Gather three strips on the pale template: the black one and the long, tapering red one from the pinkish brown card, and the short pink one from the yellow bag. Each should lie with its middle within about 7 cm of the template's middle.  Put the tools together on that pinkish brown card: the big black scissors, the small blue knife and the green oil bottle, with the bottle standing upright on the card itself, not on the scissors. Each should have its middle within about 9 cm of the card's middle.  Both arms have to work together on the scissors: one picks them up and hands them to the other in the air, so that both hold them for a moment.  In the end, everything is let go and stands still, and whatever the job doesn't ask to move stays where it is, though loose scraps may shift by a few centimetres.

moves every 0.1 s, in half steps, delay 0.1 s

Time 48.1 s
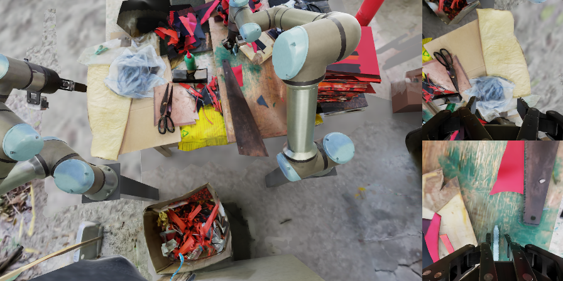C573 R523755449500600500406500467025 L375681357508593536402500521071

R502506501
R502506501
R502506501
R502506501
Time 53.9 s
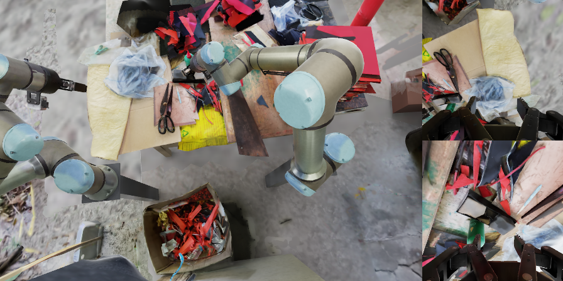C573 R471735414462584540423496436066 L375681357508593536402500521071

R519542586524484512517
R490542552509492505507
R486534535
R487516513
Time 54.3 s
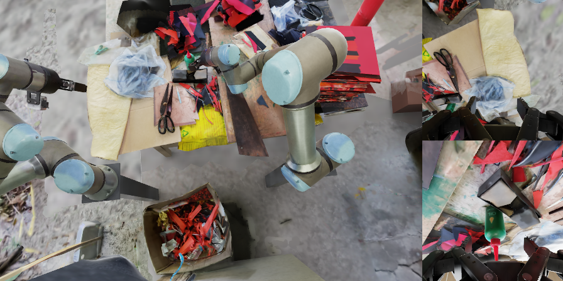C573 R474742429452575546430500428088 L375681357508593536402500521071

R496506505
R498498499
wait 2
R487516513
R475532524
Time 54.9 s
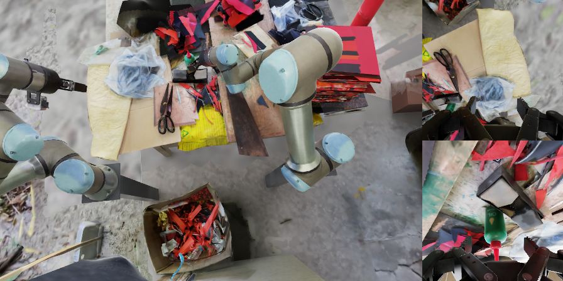C573 R473744430452575546430500428088 L375681357508593536402500521071

R466552534
R463554535
R466552531
R470546527
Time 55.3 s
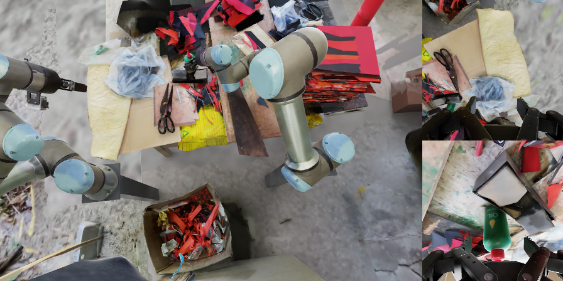C573 R467752436452574546430500428088 L375681357508593536402500521071

R480534517
R486524514
R493512505500500500460
R497506503500500500460
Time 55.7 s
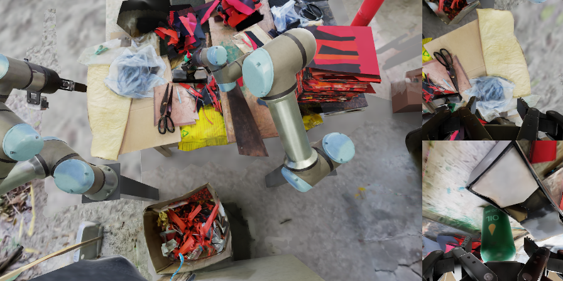C573 R464758439452575546430500428087 L375681357508593536402500521071

R500502500500500500460
R500502500500500500460
R500502500500500500460
R500502500500500500460
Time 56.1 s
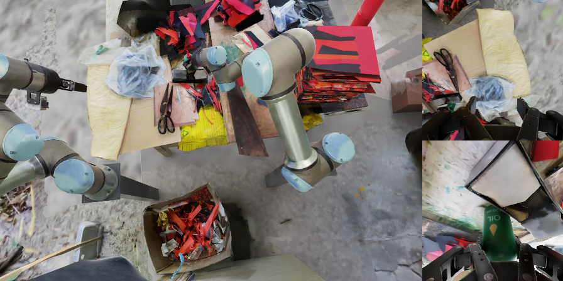C573 R463758439452574547430500428051 L375681357508593536402500521071

R500502500500500500460
R500502500500500500460
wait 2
R500478500
R500456500
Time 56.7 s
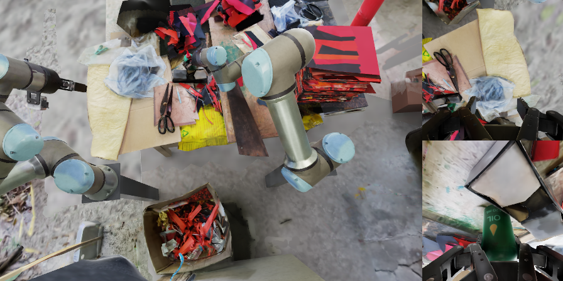C573 R463758439452574547430500428051 L375681357508593536402500521071

R499414492
R497392485499496502490
R493398452499494502490
R488422424497492503490
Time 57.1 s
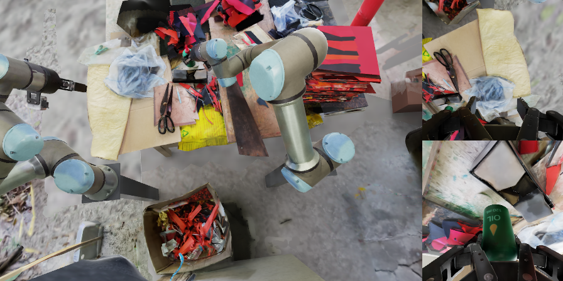C573 R463744437452575545431499428051 L375681357508593536402500521071

R486458395497494503490
R484478388497494503490
R484494382
R482494384497496503490
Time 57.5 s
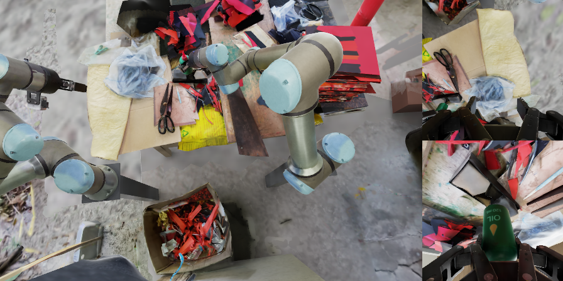C573 R461737419449575542434497425051 L375681357508593536402500521071

R484494382497496503490
R485494383497494503490
R485494383499494502490
R485494383497494503490
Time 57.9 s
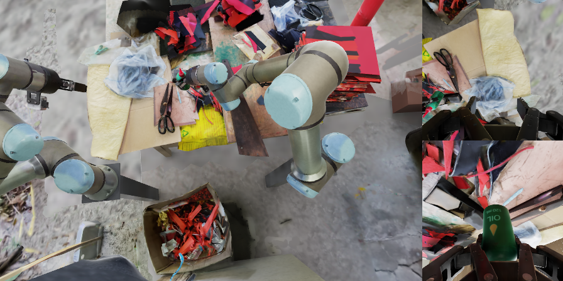C573 R458737397447575539436495423051 L375681357508593536402500521071

R484506385497494503490
R484520388497494503490
R487546419
R494566445
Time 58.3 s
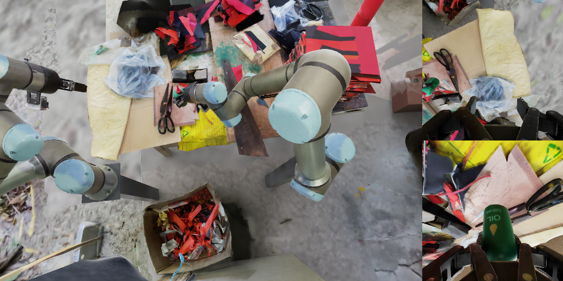C573 R455740377444575536439493421051 L375681357508593536402500521071

R497558479
R499538489
R500520500
R500518500
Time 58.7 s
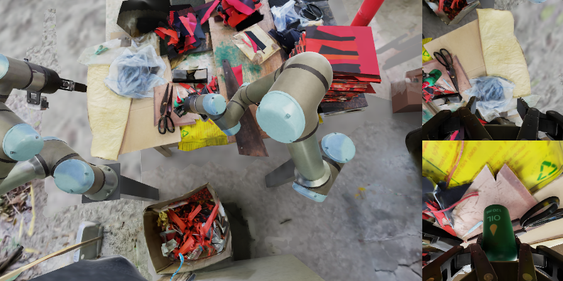C573 R455749372444575535440492421051 L375681357508593536402500521071

R500510500
R500504500
hold
hold
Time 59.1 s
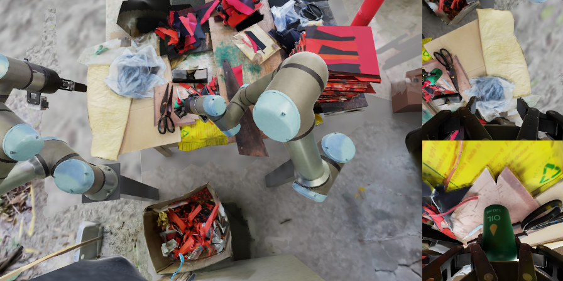C573 R455751372444575535440492421051 L375681357508593536402500521071

R499498502500500500530
R499498502500500500530
R499498502500500500530
R500498500500500500522
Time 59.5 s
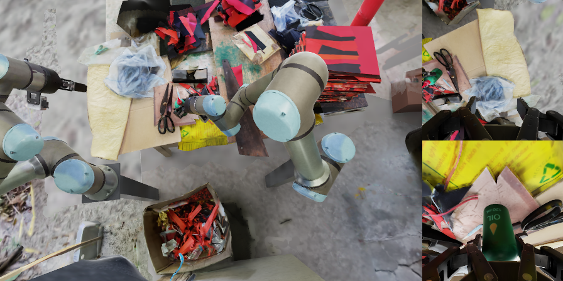C573 R455751372444575535440492421065 L375681357508593536402500521071

R516476490500500500512
R532456480
R562422466500500500507
R580404457
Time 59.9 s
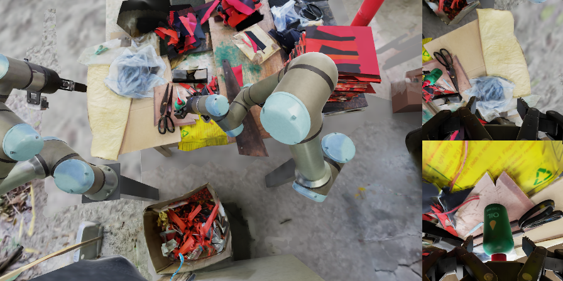C573 R458746369444575535440492421084 L375681357508593536402500521071

R595392455
R597394456
R579418467
R561436473
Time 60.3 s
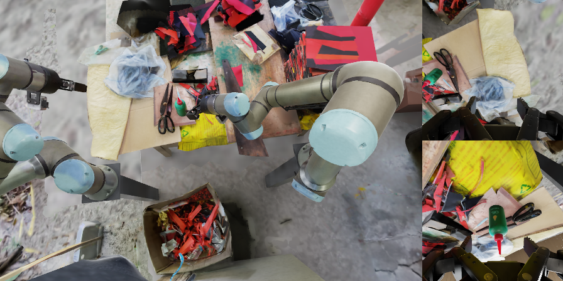C573 R475727362444575535440492421088 L375681357508593536402500521071

R529472487
R512488495
hold
hold
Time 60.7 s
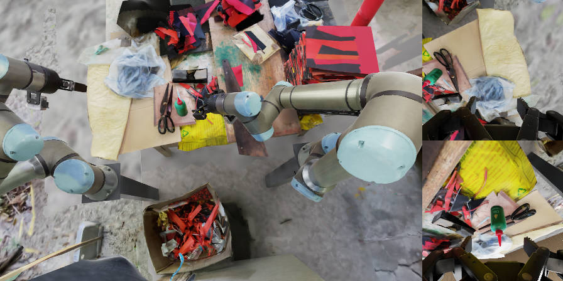C573 R481721359444575535440492421088 L375681357508593536402500521071

hold
hold
hold
hold
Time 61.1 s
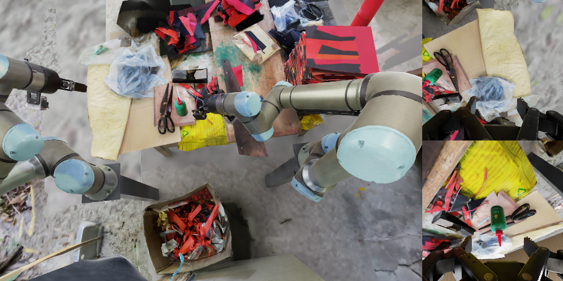C573 R481721359444575535440492421088 L375681357508593536402500521071

hold
hold
hold
hold
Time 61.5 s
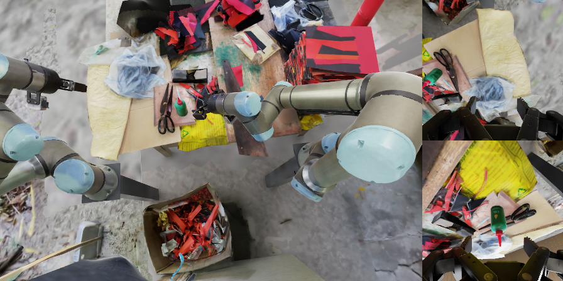C573 R481721359444575535440492421088 L375681357508593536402500521071

hold
hold
hold
hold
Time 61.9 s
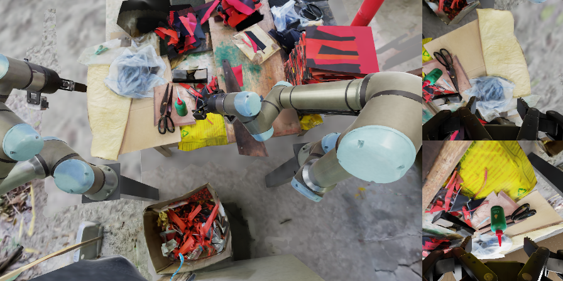C573 R480721359444575535440492421088 L375681357508593536402500521071

done
